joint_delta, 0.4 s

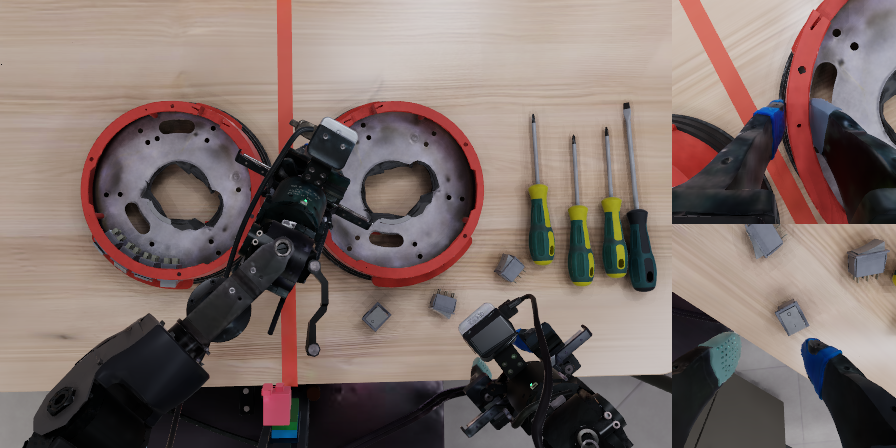R joints -39 58 4 117 38 13 -59, 141 -249 107, 14 5 -99, 62 -78 5, 42. L joints -38 0 62 54 -32 20 38, 380 -49 70, 58 -23 -79, -48 -87 -10, 13. Camera 296 -39 808, 0 -4 -100, -2 -100 4

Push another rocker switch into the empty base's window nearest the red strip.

R835472192379426694285501 L508502502484497493481487
